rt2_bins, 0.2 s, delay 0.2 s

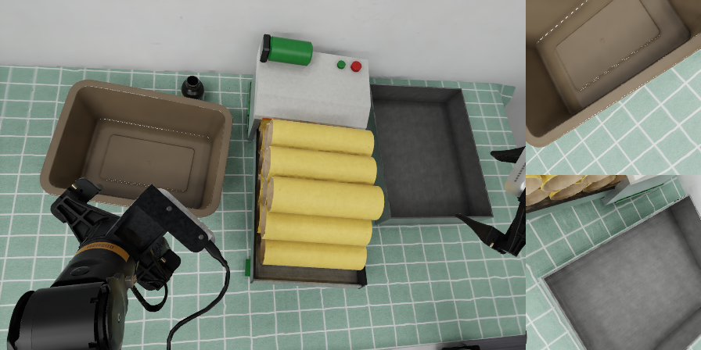R 285 -208 279, 53 17 -83, 78 -48 40, 99. L 266 289 234, 53 -1 -85, -61 -70 -37, 100. Camera 156 206 733, 31 -19 -93, -7 -98 17

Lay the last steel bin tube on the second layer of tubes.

0 128 128 128 128 128 128 0 128 128 128 128 128 128 0
